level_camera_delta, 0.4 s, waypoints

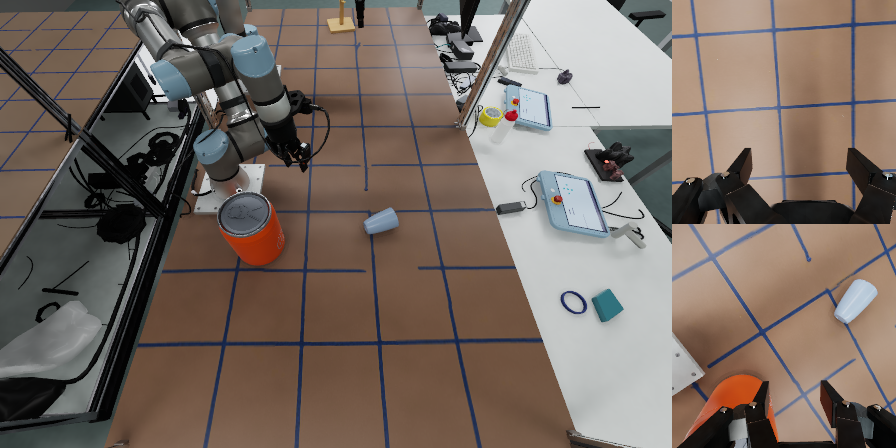R -116 602 543, 18 98 -5, 84 -18 -51, 51. L 101 564 1280, 13 99 -1, -5 -1 -100, 89. Camera 911, 0 87 50, 100 0 0

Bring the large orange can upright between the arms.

R410521395493450495486
